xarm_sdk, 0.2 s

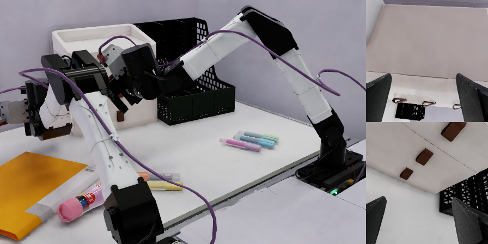R 467 -10 164, 97 -20 -17, -7 -82 56, 81. L 619 131 119, 90 -43 -11, 9 -5 99, 82. Camera -589 723 580, 69 -62 -37, -66 -75 0
right.set_servo_cartesian([467.5, -10.3, 164.0, 106.5, -54.2, 65.0])
right.set_gripper_position(844)
left.set_servo_cartesian([619.3, 130.7, 119.2, 96.1, -0.1, 64.3])
left.set_gripper_position(845)

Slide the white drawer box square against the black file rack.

finish()
